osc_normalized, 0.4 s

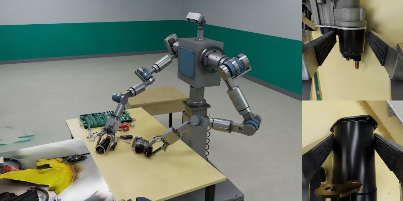R 681 12 29, 54 30 -79, 77 -55 31, 63. L 392 144 40, 63 -42 -66, -67 14 -73, 55. Camera 951 1671 968, -33 -88 -34, -94 35 0

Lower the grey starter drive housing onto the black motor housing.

[0.000, 0.000, 0.000, 0.000, 0.000, 0.000, 0.54, 0.031, -0.035, 0.027, -0.005, -0.004, -0.001, -0.17]
